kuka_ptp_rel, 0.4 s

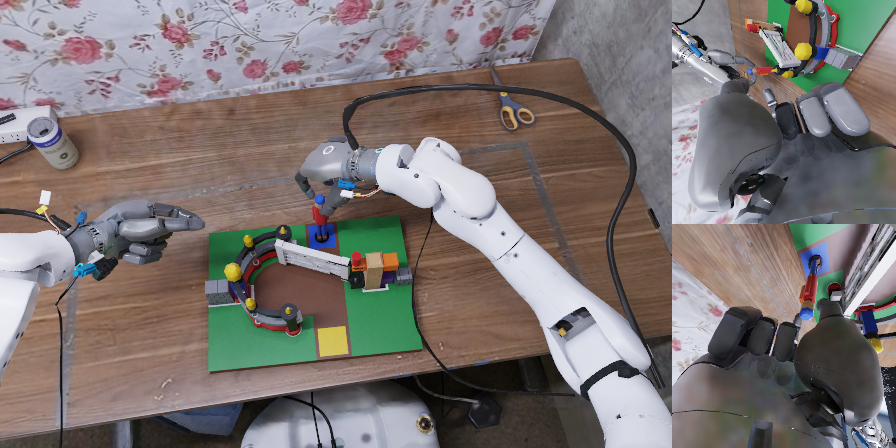R joints -19 -32 -37 -97 -44 11 45, 595 -14 174, 1 0 -100, -91 -41 -1, 29, tips -69 -145 225, -64 -183 227, -24 -140 128, -9 -151 127, 10 -155 115. L joints 35 59 12 -108 -40 54 -34, 536 192 261, -27 -93 -26, 51 9 -86, 26, tips -67 155 207, -65 189 208, -31 151 116, -11 156 108, 6 158 101. Camera 112 38 1037, 45 -8 -89, -17 -98 0

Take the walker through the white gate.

R: PTP_REL {A1 0.08, A2 0.04, A3 0.00, A4 0.20, A5 -0.01, A6 0.11, A7 -0.03}
R: GRIP(31.6)
L: GRIP(28.3)
